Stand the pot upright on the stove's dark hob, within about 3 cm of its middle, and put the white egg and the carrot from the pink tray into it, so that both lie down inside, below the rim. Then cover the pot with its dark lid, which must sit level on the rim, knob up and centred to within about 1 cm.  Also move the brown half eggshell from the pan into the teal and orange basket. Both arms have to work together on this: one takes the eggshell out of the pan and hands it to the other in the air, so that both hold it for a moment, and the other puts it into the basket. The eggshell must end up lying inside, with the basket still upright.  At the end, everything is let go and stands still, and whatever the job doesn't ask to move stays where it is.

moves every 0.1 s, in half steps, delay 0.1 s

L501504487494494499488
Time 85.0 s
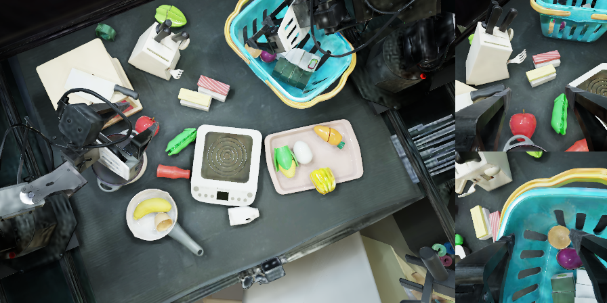C583 R510646335431570518552532579061 L457636285554549569580496440061

L500506476486488498488
L505506456477480496493
L510500445475476493500
L513496438471472491500
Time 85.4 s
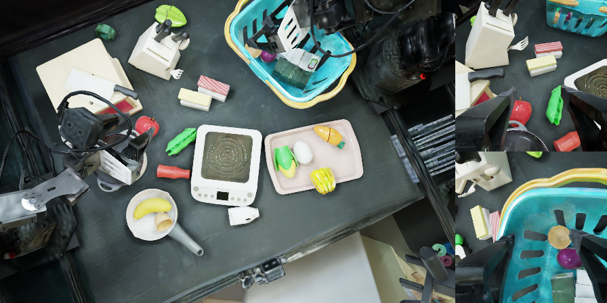C583 R510646335431570518552532579061 L456639280547556568586489450051

L511496437470472493500
L511494437470472493500
L511494437468472492500
L512494435468472492500
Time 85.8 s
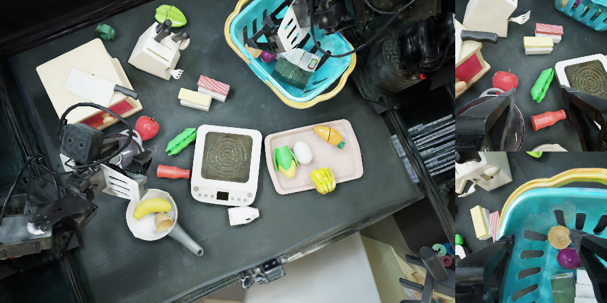C583 R510646335431570518552532579061 L456639270537567565593479469051

L512494435469472490500
L512496435468472492500
L512498435468472492500
L512498435470472493500
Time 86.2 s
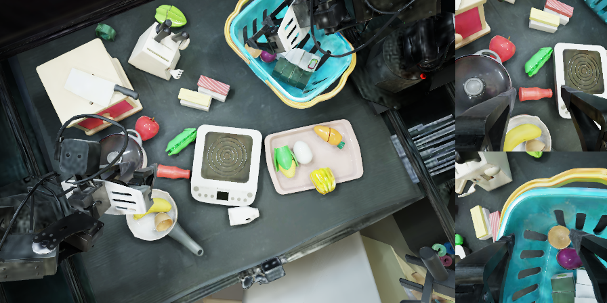C583 R510646335431570518553532579061 L457640260528577557595471492051

L512500435470472493500
L512504435470474493500
L514506436469474490500
L514510436468474492500
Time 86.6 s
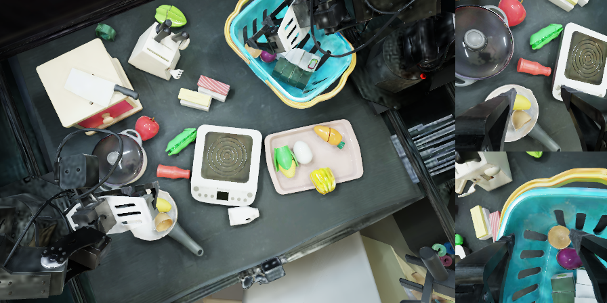C583 R510646335431570518553532579061 L457642250521586546593468517051

L514514436468474492500
L512520440468474492500
L513524442468474492500
L514512460479484493500
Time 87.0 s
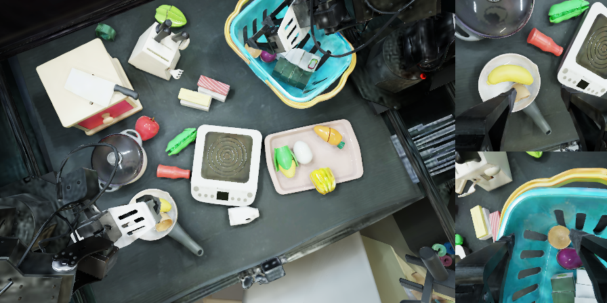C583 R510646335431570518553532579061 L458647240517593533587471540051

L512514468481486493500
L512518470481486493500
L511522472481484493500
L507516484488490497500
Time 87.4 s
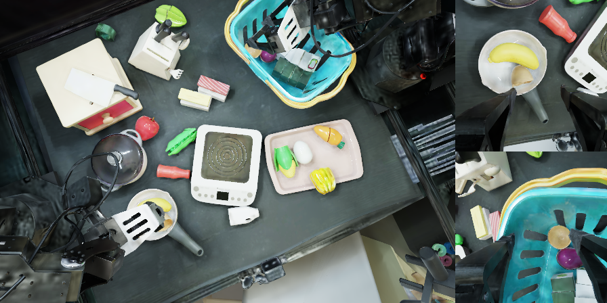C583 R510646335431570518553532579061 L459650234517596523581473552051

L502516490490492498500
L503516493490490498500
L502516495490490498500
L502516495490490498500
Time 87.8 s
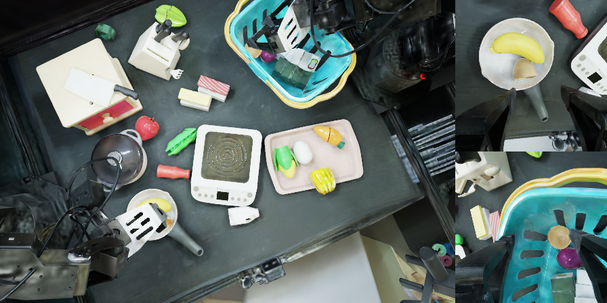C583 R510646335431570518553532579061 L460653232517597517578476558051

L501516494490490498500
L501516494490492498500
L500512496492494498500
L502506496495496498500
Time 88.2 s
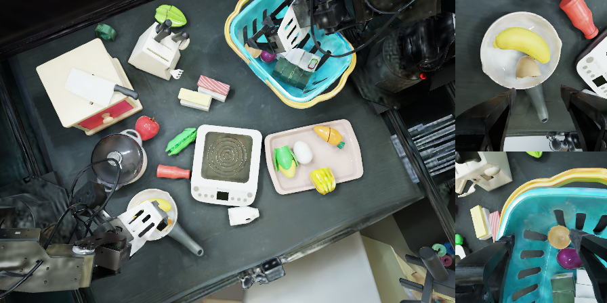C583 R510646335431570518553532579061 L460656231517598513574478564051

hold
hold
hold
hold
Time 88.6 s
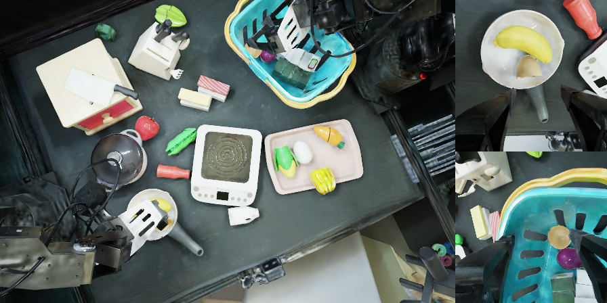C583 R510646335431570518553532579061 L460657231518598512573479565051

L501510494505496509500
L500520487511490518500
L504526482513492519500
L509524480512496517500
L511524490507500508500
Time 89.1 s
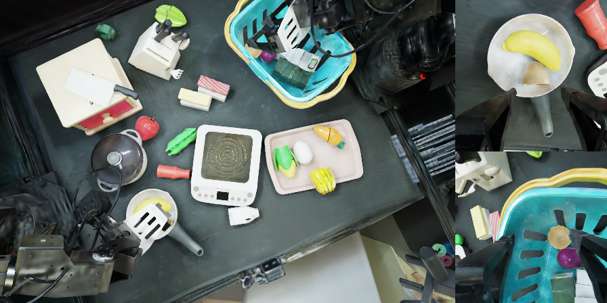C583 R510646335431570518553532579061 L459662230507598518571483569051

L511522496
L512522499
L506522501
L502520501
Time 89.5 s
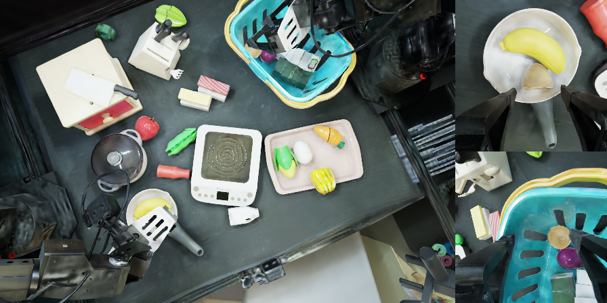C583 R510646335431570518553532579061 L461666230504598520571483568051

L502510501
L501510503
L501512503
L500516504
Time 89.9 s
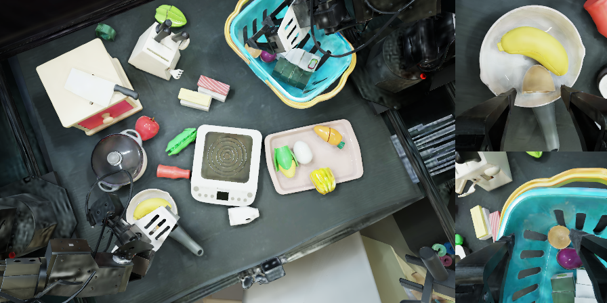C583 R510646335431570518553532579061 L461669230505598520571483568051

L500516504
L498510504
L498504504
hold
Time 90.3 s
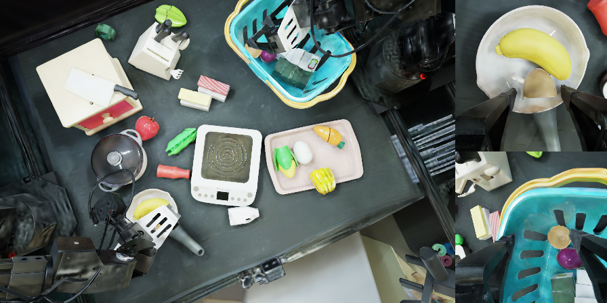C583 R510646335431570518553532579061 L461671230505598520571483568051

hold
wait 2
L499498502500500500460
L500498500500500500460
L500498500500500500462
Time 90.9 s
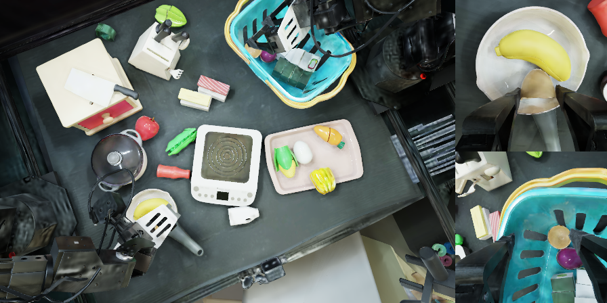C583 R510646335431570518553532579061 L461671230505598520571483568039

L502498501500500500462
L502498501500500500462
L501486498
L500472496
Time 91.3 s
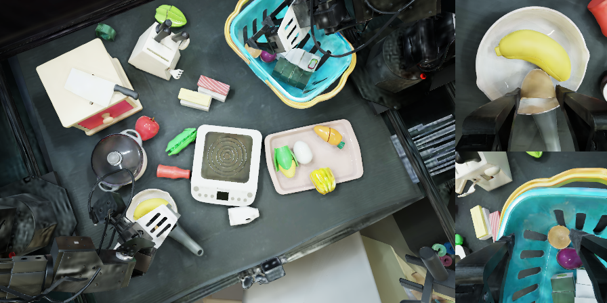C583 R510646335431570518553532579061 L461671230504598520571483568039

L501450489
L507434484501502498490
L517428488511512505490
L526426492520522514490
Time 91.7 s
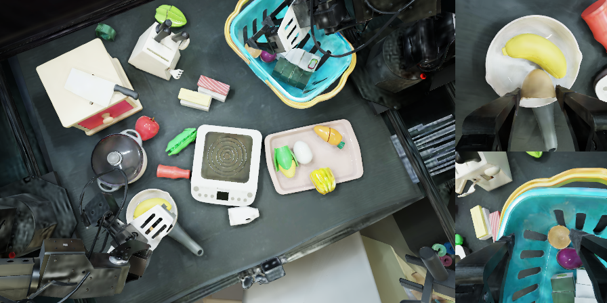C583 R510646335431570518553532579061 L459664230502598522571484569039

L533430504527528517490
L541440512528528520490
R500482500 L544444518528528520490
R500464500 L547446522530528520490
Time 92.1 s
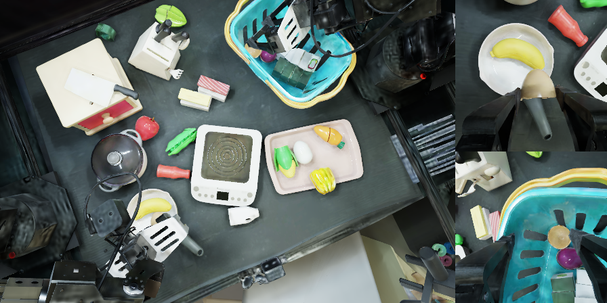C583 R511646335431571518553532579061 L464654232494593536582484555039

R496432498 L548448524531526519490
R492410498496498505500 L550448525531526519490
R490408478488486503500 L551452523529526518490
R487412461479478503500 L548452524527526517490
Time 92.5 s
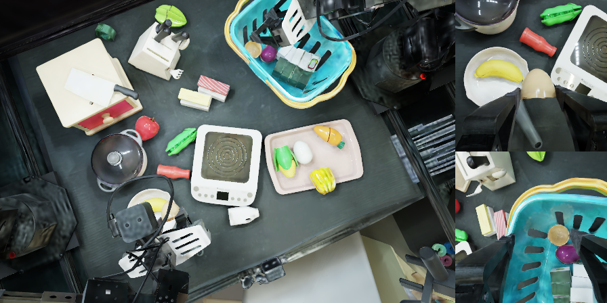C583 R511638334433572515550530581061 L471647238488583554591487539039

R488430468480484504500 L537462515519518511490
R486438458479482503500 L535462514519518511490
R486438445479476503500 L540460518523522513490
R487446452482480505500 L535464514520518509490
